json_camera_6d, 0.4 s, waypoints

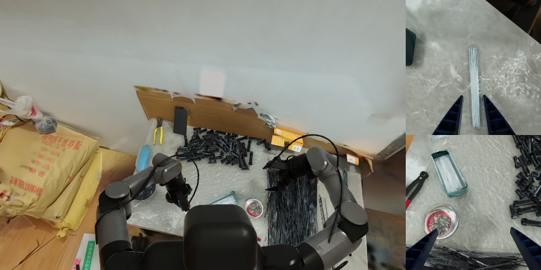R 292 199 1203, -60 39 70, 0 -87 49, 98. L -98 333 1265, 20 77 61, -87 42 -25, 25. Camera 1313, 2 -49 -87
{"right": {"position": [0.292, 0.199, 1.203], "rotation": [-0.800, -0.296, -0.522, 0.000, -0.870, 0.493], "gripper": 0.098}, "left": {"position": [-0.098, 0.333, 1.265], "rotation": [0.445, 0.485, -0.753, -0.874, 0.421, -0.245], "gripper": 0.025}}

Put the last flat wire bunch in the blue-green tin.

{"right": {"position": [0.292, 0.200, 1.203], "rotation": [-0.800, -0.296, -0.522, 0.000, -0.870, 0.492], "gripper": 0.098}, "left": {"position": [-0.099, 0.349, 1.291], "rotation": [0.451, 0.479, -0.753, -0.870, 0.423, -0.253], "gripper": 0.022}}
